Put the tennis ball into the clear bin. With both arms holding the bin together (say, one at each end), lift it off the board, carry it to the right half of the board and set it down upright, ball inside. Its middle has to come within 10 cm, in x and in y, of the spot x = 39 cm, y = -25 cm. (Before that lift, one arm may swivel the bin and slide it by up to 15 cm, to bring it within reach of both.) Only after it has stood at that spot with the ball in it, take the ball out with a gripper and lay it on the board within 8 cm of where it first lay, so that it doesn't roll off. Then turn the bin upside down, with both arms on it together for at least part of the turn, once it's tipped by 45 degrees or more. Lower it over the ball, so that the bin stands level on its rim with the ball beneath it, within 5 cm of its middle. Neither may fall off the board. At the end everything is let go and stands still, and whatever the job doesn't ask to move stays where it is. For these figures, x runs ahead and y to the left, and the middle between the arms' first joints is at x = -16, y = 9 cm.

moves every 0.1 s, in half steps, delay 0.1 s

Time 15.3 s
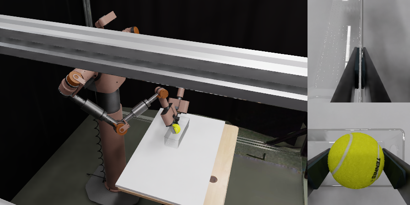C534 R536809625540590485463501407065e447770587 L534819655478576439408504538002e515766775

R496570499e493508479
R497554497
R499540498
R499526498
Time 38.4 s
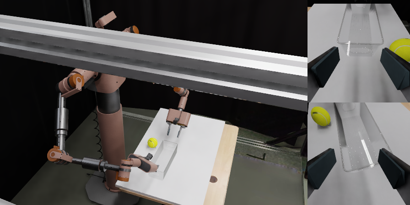C534 R498805543541566563583503444063e388761513 L529807607470561427407500538061e514764735

R504502469503484497500
R501504472503486497500
R502502476503488497500
R501502480501490497500
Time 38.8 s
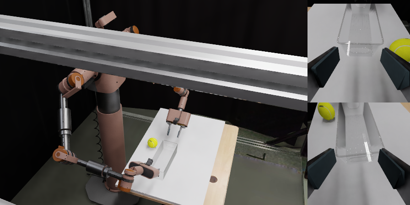C534 R498806537535564569589501454063e395760512 L529807607470561427407500538061e514764735

R503502484501492497500
R502502489502494499500
R500502489502494499500
R500502487501494497500
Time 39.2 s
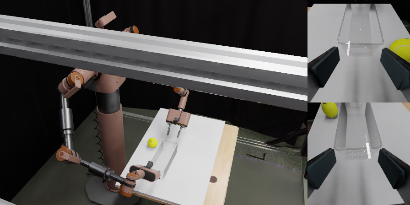C534 R498806534532563571591500459063e399760512 L529807607470561427407500538061e514764735

R501502485501494497500
R501500491
hold
hold
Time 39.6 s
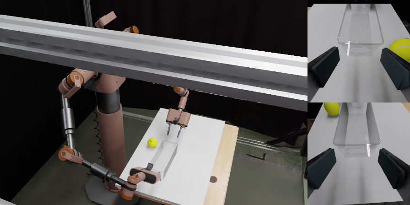C534 R498806532531562572592500461063e401759512 L529807607470561427407500538061e514764735

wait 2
R501512504 L499512496
R503522508 L497522492
R502520506 L497520492
R502522506 L496522495e511490500
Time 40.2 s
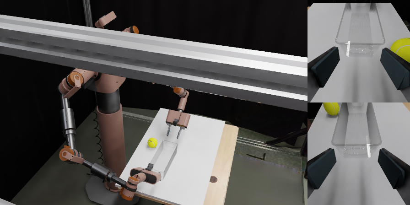C534 R499809533530561573592499462063e402760513 L528809606470561427408500538061e513764734

R503524508 L495524493e513490500
R503528508 L494530494
R503528508 L497528492
R503528508 L497526492
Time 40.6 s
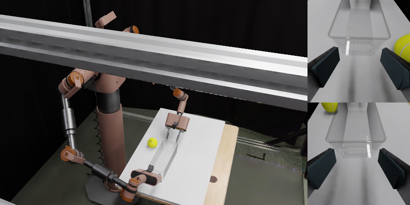C534 R500814535531561573592499462063e403761515 L527815604470561427408500538061e513763733

R503526508 L495526493
R500522506 L496522495
R502520506 L496520495e504494494
R502520506 L498518494e506492494
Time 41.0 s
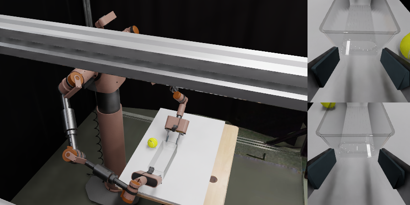C534 R500818536531561573592499462063e404763516 L526819603470560426407500538061e512763731

R501516504 L499516496
R503510508 L497508492
R504506511 L496504489
R503504509 L497502491
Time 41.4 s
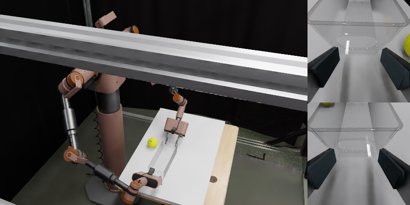C534 R501821538531561573592500462063e404764517 L525822602469561427408499538061e512763729

R503500509 L497500491
R505498509 L497498491
R504500505 L500498494
R503498508 L497496491
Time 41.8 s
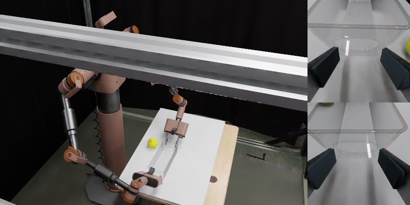C534 R501821538531562572592499461063e404764517 L526823601470562427408500538061e512762728

R504494511 L496492489
R503490508 L499490492
R502488506 L500486494
R503482508 L498480494
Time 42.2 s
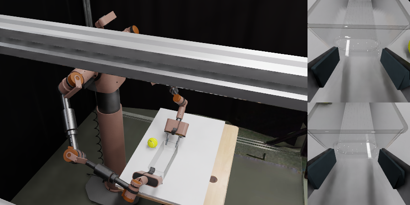C534 R501821538531563571592499461063e404764517 L526822601470563428408501539062e513761727

R503478508 L498476494
R502484506 L498482494
R502492506 L498490494
R502494506 L496494495
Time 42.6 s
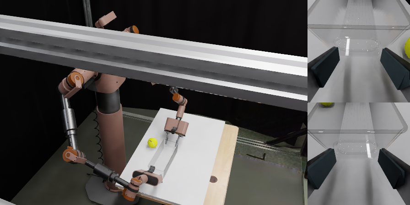C534 R501819538530563571592499461063e404763517 L526821601470563428408500539062e513761728

R502494506 L498494494
R502496506 L498494494
R502496506 L496494495
R502494506 L496494495
R503494508 L498494494
R504496505 L498492494
R502496506 L498494494
R502496506 L498494494
R502488506508498505500 L498486494499500509500
R502480506512498510500 L496476495500500517500
R503462509519498517500 L497458497501500525500
R500448513523500522500 L496446499499498532500
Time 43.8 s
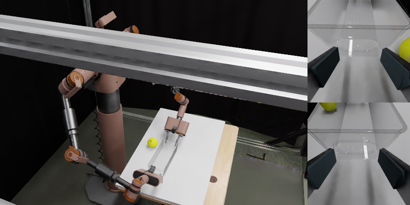C534 R500815539525560576592511462063e408762517 L524817602463560429408489539062e514759727

R497440520524502525500 L493440509498498537500
R492438531527502527500 L490438519499496539500e528478513
R489446540527504527500 L486442526501496538500e527486528
R485452546528506526500 L485450535502496540500
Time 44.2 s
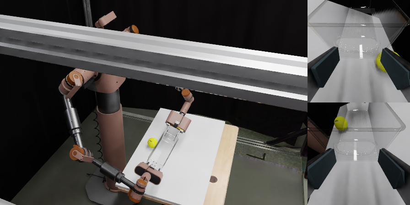C534 R498804544516549586586536463063e413761517 L522806606450549429414465537062e518757729

R488466538522504520500 L486464526501494532500
R490478531516502515500 L490476519501494525500
R489482529514502514500 L490482519502496523500
R492482526513504512500 L491482516501496521500e510500522
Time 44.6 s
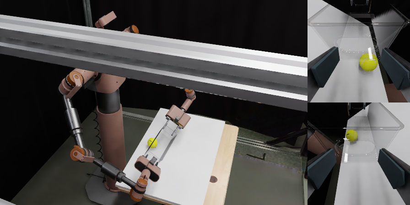C534 R495799550513540591578552466063e413762519 L520800612443539428421449535062e519757734

R491484529516504514500 L491482516502494523500e511500524
R489484529516506515500 L490484519504494524500
R489486529517506517500 L492484518503494526500
R495490521512502510500 L493488511502496518500
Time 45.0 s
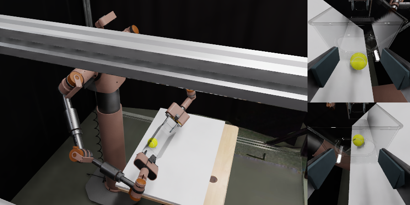C534 R493796555513531594569565469063e411765521 L518797616439531427430436531062e520759738

R495490521512504510500 L495490510503494520500
R491488527517508517500 L492488513504492528500
R491490527516506515500 L492490513503494526500
R492490526518508519500 L492490513505492526500
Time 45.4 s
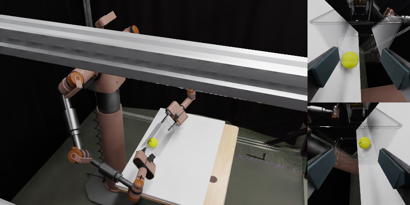C534 R491795559514524596559576473063e408768523 L517795619437523425440425528062e519761742

R491488529520510525500 L493490515507490531500e496512529
R493492522514506516500 L493494511504494524500e499506522
R493492522514508516500 L493496511507492525500
R491490527520512525500 L492492513510490533500
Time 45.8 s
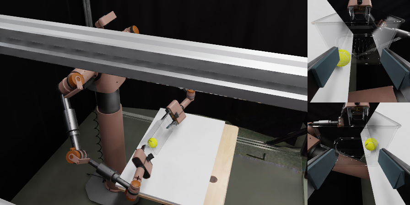C534 R489793562518515597544587479063e403771526 L515793623438514423454414521062e517764747

R489492527521514529500 L491494516511488536500
R489492527521514529500 L493494515511488536500
R489494527518514527500 L493496515511488536500
R489496527518516527500 L492496513512488534500
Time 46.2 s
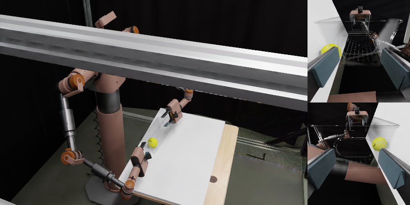C534 R487792567526506596522597489063e394775530 L514792626442505418477403511062e514768754

R490496525517516530500e449520531 L490498514514490533500
R490496525517514530500e449518531 L488500515514490533500
R490498525517514530500 L490500512516488533500
R490498525515516531500 L489500510516488533500
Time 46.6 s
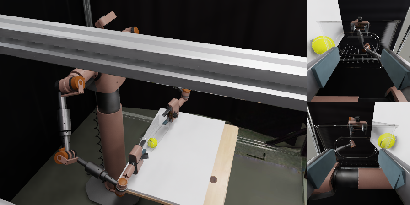C534 R485791571537501593497600500063e384778535 L514791629450500413502400499062e511771762

R489498523513516531500 L490500512517490530500
R488500521513514531500 L487502511517492530500
R488500521513514531500 L490502512519490529500
R488500519512514532500 L490502512519490529500
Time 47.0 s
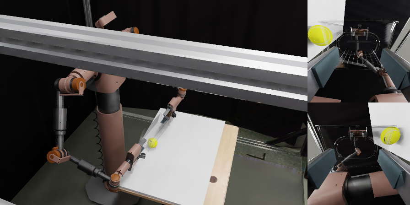C534 R484791574548502588474596513063e373778537 L514791631458501409526404487062e510771770

R490500519512514532500 L489500510520492527500
R491500516512512532500 L489502510520492527500
R494498513506506517500 L489500506512496515500e497500516
R494500513505506519500 L489502506512498515500e499498515
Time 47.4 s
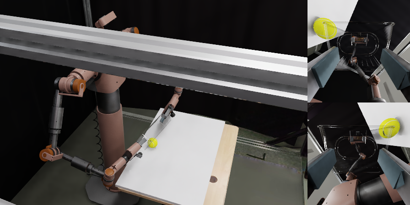C534 R482792576555506583456587522063e364777538 L514792633464506407544413477062e512769777

R495500510508510529500 L491502505518494521500
R493500511505506519500 L489500504514496514500
R493500511505506519500e481496505 L487498505514498514500
R496500512508510529500e477492500 L489500506519496523500e511486513
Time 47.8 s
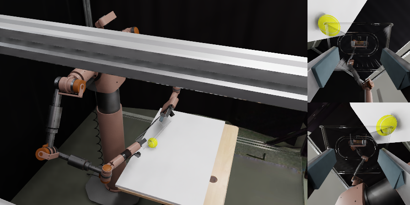C534 R482792577559513580443577530063e359775537 L514793634467512406557424470062e514767780

R495498510505506519500 L489500504514498514500e498500507
R495500510505506519500 L492498501514498514500
R495502510508508529500 L491500503520496520500
R495500510506504521500 L491500503516498514500
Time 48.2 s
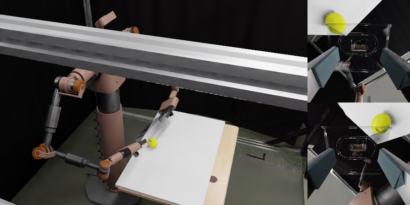C534 R481793578561520577432563537063e356772536 L514794635469520407569437463062e517763782

R497498510504504522500 L490498502516500514500e508492499
R499500509506506530500 L492502503520498520500e509490497
R496500508505502519500 L494498500514498514500
R498500507504504522500 L492500501516498515500
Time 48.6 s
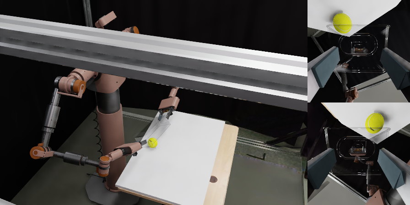C534 R481794579559528575424550542063e355769531 L514795636468528409576450458062e522759783

R498502507506506530500 L492500501523498522500e524474489
R498498507504502522500 L492500501518500515500e507494491
R500500506503502520500 L495498498515500512500
R500500506505502526500 L495500498519500517500
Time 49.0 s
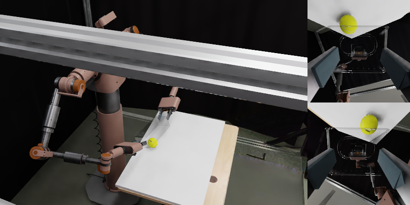C534 R480795579556537574418534546063e357767527 L514796636466536413582467454062e526754781

R498500507506502523500 L493500498516500515500
R502498506504502522500 L495498498516500515500e500504483
R500500506505502526500 L495500498519500519500e496510478
R501498504505500519500e524502491 L496498495515500512500
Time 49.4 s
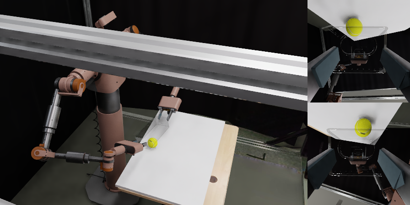C534 R480796579550545574414515549063e361765523 L514797637461544419586485451062e528752778

R501498504504500518500 L496498495513500512500
R503498503505500519500 L494498496516502514500e494514477
R504496505502500510500 L494496496509502507500e488520483
R503496503 L495492493
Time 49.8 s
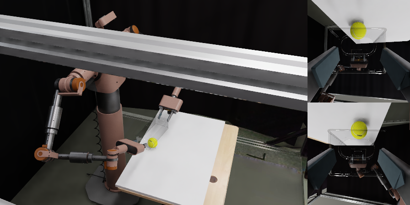C534 R480796579545549575413504549063e365765521 L514797637458549424587497450062e528753774

R501496504 L494496496
R502496506 L494496496
R500496506 L492494496
R499496504 L493494498
R502496506 L495496498
R502496506 L494496496
R501496504 L494496496
R499508504501500502500 L493508498501500502500
R499518504499500504500 L495518498503500501500
R499524504499500504500 L495524498505500502500e476532485
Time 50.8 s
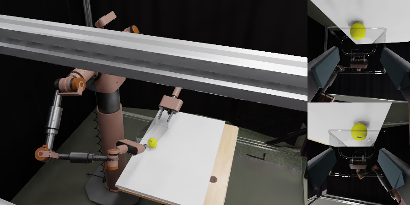C534 R480799579544551574413503549063e366765521 L514799637458550424587497450062e526756773

R501524504499500504500 L495524498504500501500e467542484
R501524504497500503500 L495524498504500499500
R501526504497500503500 L494524496
R501526504497500503500 L495524498504500501500e469534484
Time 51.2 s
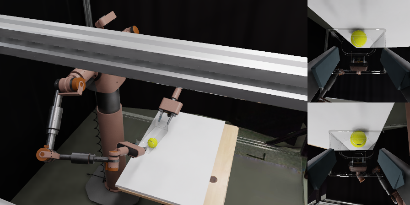C534 R480804579542554573413502549063e367766521 L514805637458553426587499450062e522761771

R501526504 L495526498e461542480
R501526504499500503500 L496524495502500499500
R501526504497500503500 L497524497504500499500
R501524504 L495524498e472526482
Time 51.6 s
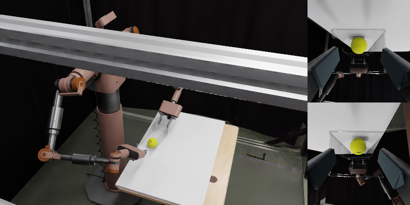C534 R480810579541556572413501549063e367767522 L514811637459556428587500450062e517766768

R501524504497500503500 L495526498504502499500e465532481
R501524504 L494526496
R501518504 L496518495
R501514504 L497512497
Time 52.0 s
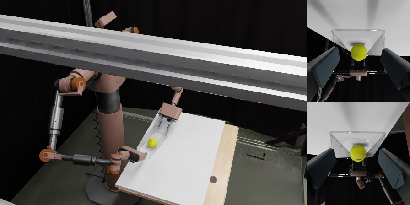C534 R480816579540559571413500549063e368768523 L514817637459558430587501450062e513770766

R501510504 L494508496e480516490
R501506504 L494506496e478518491
R501504502 L495504498
R500500500 L498500501
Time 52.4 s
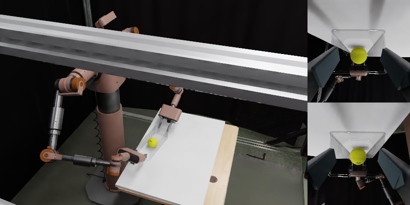C534 R480818579540558571413500549063e368769524 L514818637459558430587501450062e510772765

R499500496 L499502504
R495502493 L501504508
R493502488 L505502513
R489502483 L511500517
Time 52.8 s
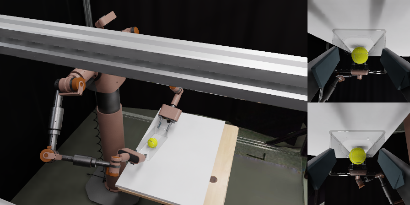C534 R479818579540557572413500549063e367768524 L513818638458557429586500449062e510772766

R488486479 L514484521e497500516
R487470477 L513470523e500498519
R486444473 L514444522
R485428471 L516428526
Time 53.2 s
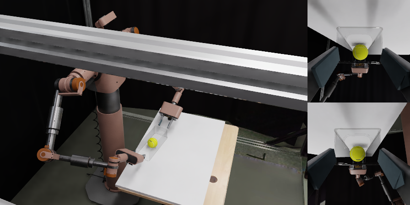C534 R477812574540557572413500549063e365765521 L515813643457557429586501449062e511771769

R489434476e488480483 L514434521
R492446484e492486490 L512446515
R498470490 L507472508
R501492496 L503492503
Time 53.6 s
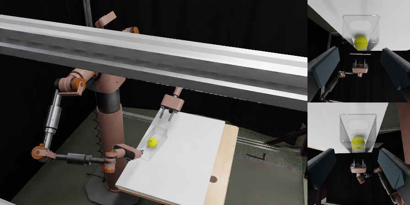C534 R475801571540557571413501549063e363762518 L517801645458556429586500449062e514768773

hold
hold
hold
hold
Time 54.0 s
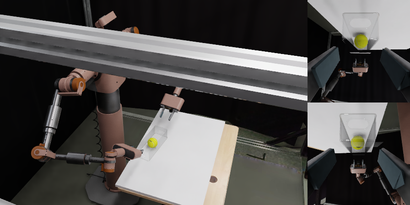C534 R475801571540557571413501549063e363761518 L517801646458556429586500449062e514768773

hold
hold
hold
hold
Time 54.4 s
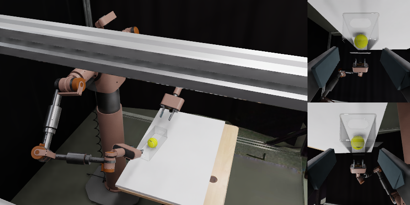C534 R475801571540557571413501549063e363761518 L517801646458556429586500449062e514768773

hold
hold
hold
hold
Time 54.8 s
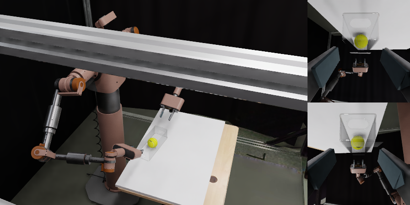C534 R475801571540557571413501549063e363761518 L517801646458556429586500449062e514768773

done
